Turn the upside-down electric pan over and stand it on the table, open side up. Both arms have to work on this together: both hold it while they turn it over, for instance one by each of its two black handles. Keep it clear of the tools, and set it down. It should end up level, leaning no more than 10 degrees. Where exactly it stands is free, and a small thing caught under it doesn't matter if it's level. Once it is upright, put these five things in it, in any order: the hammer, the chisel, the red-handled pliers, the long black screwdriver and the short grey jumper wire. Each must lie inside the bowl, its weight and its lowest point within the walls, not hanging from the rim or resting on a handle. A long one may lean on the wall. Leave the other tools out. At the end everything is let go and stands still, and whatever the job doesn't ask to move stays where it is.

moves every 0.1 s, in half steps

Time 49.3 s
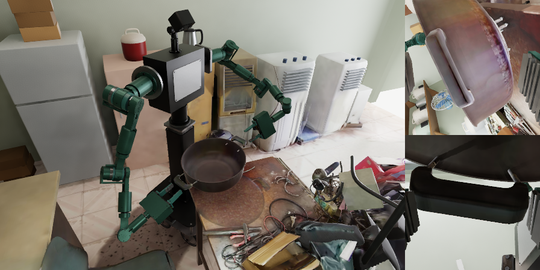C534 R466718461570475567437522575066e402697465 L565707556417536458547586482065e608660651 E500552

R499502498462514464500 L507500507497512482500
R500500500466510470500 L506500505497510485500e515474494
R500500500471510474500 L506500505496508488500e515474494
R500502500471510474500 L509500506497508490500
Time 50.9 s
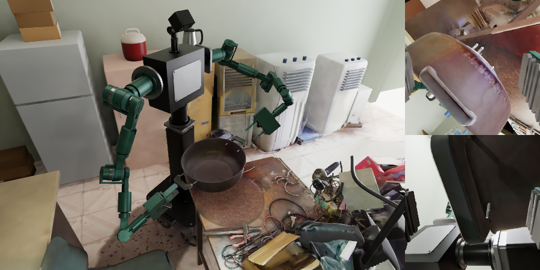C534 R465718461570475567500594535066e402697465 L570708561424559473565567465065e614648647 E500552

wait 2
L500506497499502498500e498502494
L503524490497506490500e494506482
L504546482498510480500e488510467
L506562474497516475500e481516452
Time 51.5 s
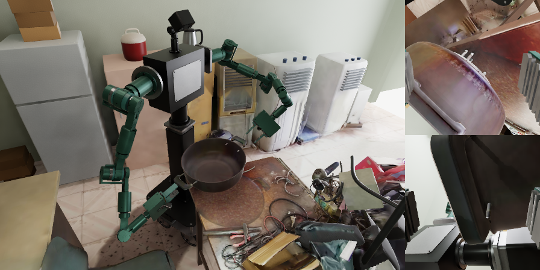C534 R465718461570475567500594535066e402697465 L571714558429567476570559459065e612649642 E500552

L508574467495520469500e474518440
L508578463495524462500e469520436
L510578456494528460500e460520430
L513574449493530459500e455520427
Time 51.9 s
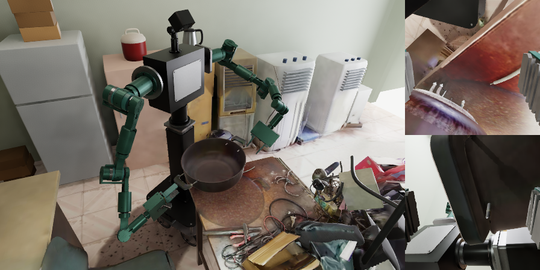C534 R465718461570475567500594535066e402697465 L574731549447584484574536443065e605653628 E500552

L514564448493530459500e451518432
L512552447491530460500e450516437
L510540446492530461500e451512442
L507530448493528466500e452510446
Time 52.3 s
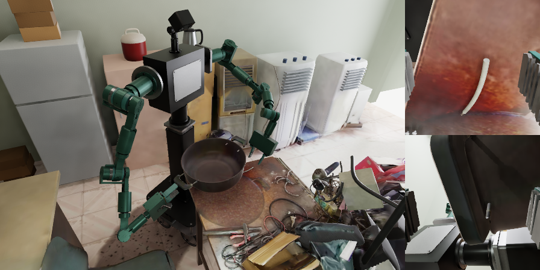C534 R465718461570475567500594535066e402697465 L577741538472595488566510426065e595656616 E500552

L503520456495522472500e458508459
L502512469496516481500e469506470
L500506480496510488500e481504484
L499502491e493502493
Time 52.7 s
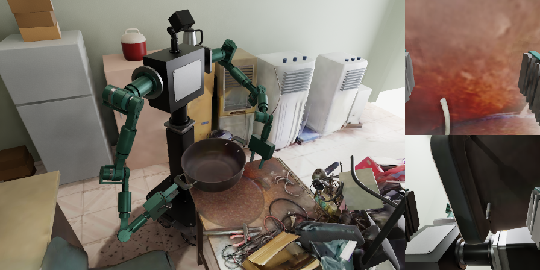C534 R465718461570475567500594535066e402697465 L577744532483598487559500419065e589657610 E500552

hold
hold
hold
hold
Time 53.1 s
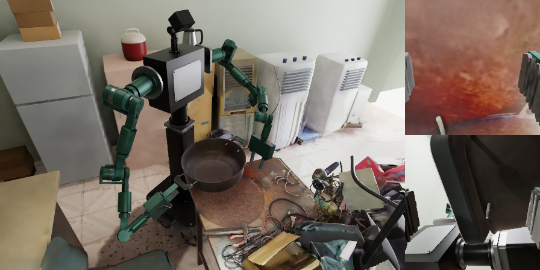C534 R465718461570475567500594535066e402697465 L578744532483598487559499419065e589657610 E500552

hold
L488502501495498511500e505510514
L468500500483494532500e518532549
L470492499471490543500e525544576
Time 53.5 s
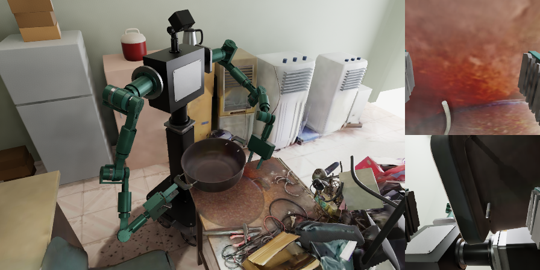C534 R465718461570475567500594535066e402697465 L573743531469593478561501421065e591661615 E500552

L487488499476488532500e521536566
L497494502491494511500e508516529
hold
hold
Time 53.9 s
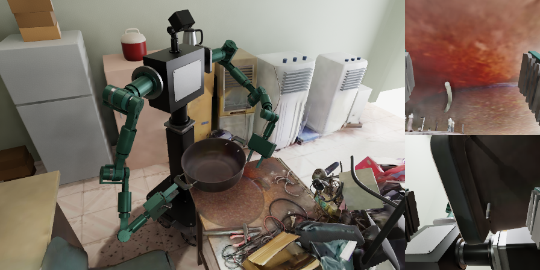C534 R465718461570475567500594535066e402697465 L572742532462587470564501423065e592665622 E500552

hold
hold
L479502491495502506500e486516500
L435506475484506516500e454548504
L407512470477506523500e430570508
